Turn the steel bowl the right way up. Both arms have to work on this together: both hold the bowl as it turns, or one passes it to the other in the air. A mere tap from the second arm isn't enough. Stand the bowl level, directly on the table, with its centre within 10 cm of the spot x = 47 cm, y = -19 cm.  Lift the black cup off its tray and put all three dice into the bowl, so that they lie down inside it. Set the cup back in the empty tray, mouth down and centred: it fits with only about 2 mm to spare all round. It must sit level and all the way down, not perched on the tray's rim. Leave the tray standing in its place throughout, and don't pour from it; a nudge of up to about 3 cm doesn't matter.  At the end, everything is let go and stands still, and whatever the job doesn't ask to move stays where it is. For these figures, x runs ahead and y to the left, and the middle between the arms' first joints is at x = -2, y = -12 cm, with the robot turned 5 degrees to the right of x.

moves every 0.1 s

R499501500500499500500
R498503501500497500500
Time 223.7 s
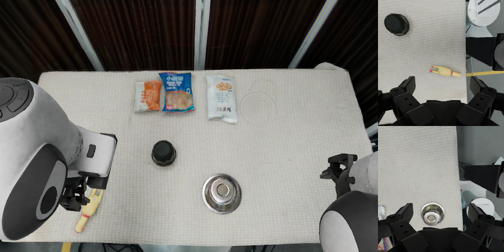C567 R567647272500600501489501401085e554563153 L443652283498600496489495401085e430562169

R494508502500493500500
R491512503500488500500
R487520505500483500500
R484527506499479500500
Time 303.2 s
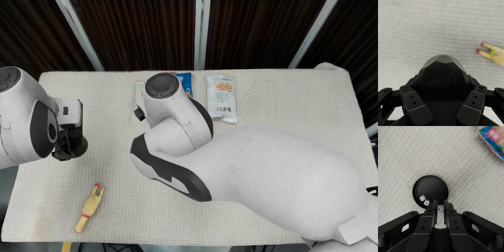C567 R483703323498600499577502564009e541576241 L411692318500600499515499401067e433559227

R553501482500519499491
R553503483501519499491
R554502483501519499491
R553501483501520499491
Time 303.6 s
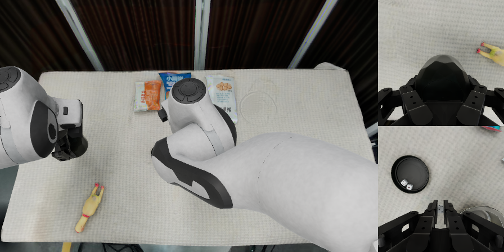C567 R498703319500600498587501550009e545572237 L411692318500600499515499401067e433559227

R552499483502520500491
R552500484502520500491
R552501483502519500491
R549502483502518500491
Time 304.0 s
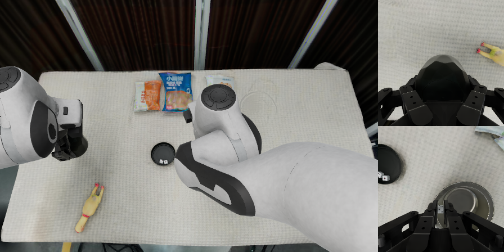C567 R513704316500600499594501534009e549568232 L411692318500600499515499401067e433559227

R541512486502515500491
R531519488501513500491
R521522490501510500491
R512524493501507500491
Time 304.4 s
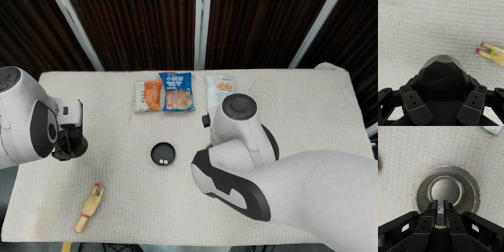C567 R522707312500600499597500524009e551567231 L411692318500600499515499401067e433559227

R505524497501504500491
R502525500501503500491
R501523502
R501522502
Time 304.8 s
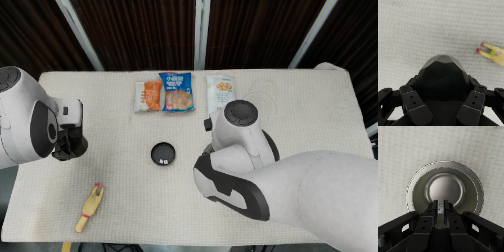C567 R522711311499600499598501522009e551568233 L411692318500600499515499401067e433559227

R501520503
R501519503
R501518504
R501518504
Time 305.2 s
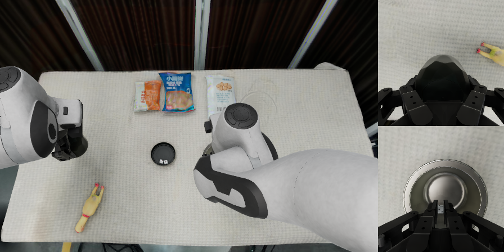C567 R523714311499600499598502521009e551569235 L411692318500600499515499401067e433559227

R501517504
R501515504
R501512505
R501511505
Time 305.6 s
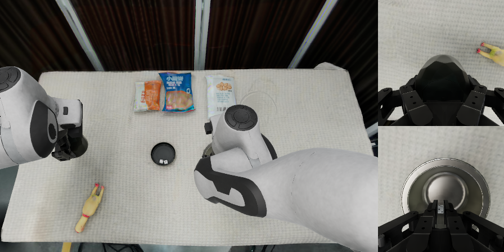C567 R523716311499600499598502521009e551570236 L411692318500600499515499401067e433559227

R501510505
R501509504
R500507504
R500504504
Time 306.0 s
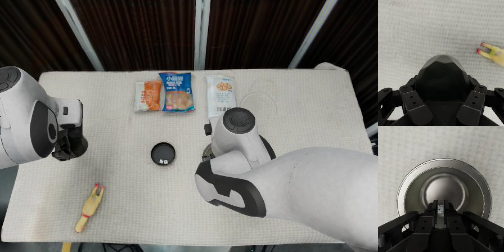C567 R523718311500600500598500521009e550571238 L411692318500600499515499401067e433559227

R500500504
R500498502
R500498501
R500498499
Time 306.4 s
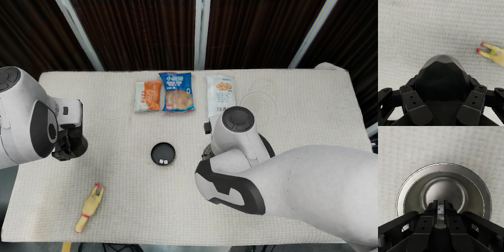C567 R523719312500600500598500521009e550572238 L411692318500600499515499401067e433559227

R500499498
R500499498
R500499498
R501499498
R501499498
R501499498
R501499498
R501499498
R501499498
R501499498
R501499498
R501499498
R501499499
R500498499
R500498499500500500514
R500498499500500500513
R500498499500500500513
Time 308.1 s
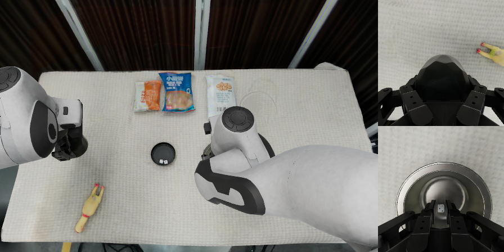C567 R523719312500600500598500521020e550572238 L411692318500600499515499401067e433559227

R500498499500500500505
hold
hold
hold
hold
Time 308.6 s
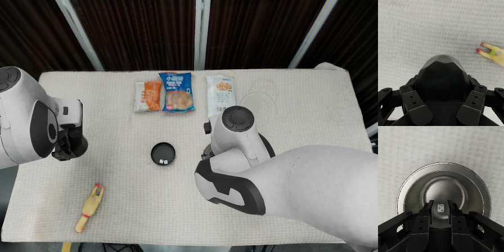C567 R523718312500600500598500521022e550572238 L411692318500600499515499401067e433559227

hold
hold
hold
R500497499
R500492500
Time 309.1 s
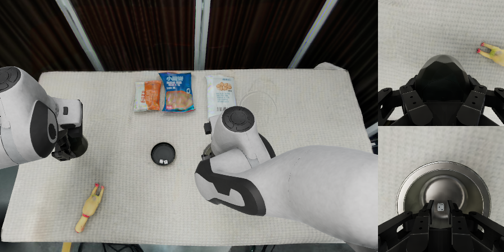C567 R523718312500600500598500521022e550571237 L411692318500600499515499401067e433559227

R500480500
R499470500
R486460501500500501514
R474455502500501501514
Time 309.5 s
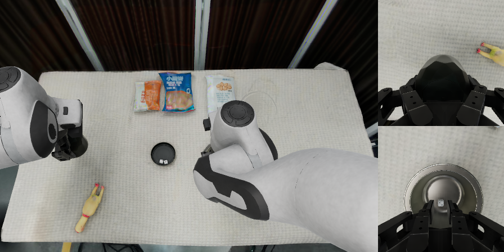C567 R522710312502600500598498522028e550568233 L411692318500600499515499401067e433559227

R461467503500502502514
R452480506500502502500
R446494508499502503500
R457503509498502502500
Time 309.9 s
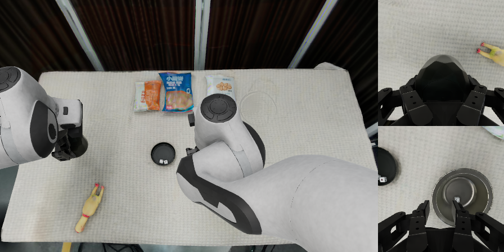C567 R511701312502600502598498521036e548566228 L411692318500600499515499401067e433559227

R457507511498502502500
R455511514498502502500
R449512517498502502500
R457513516498501502500
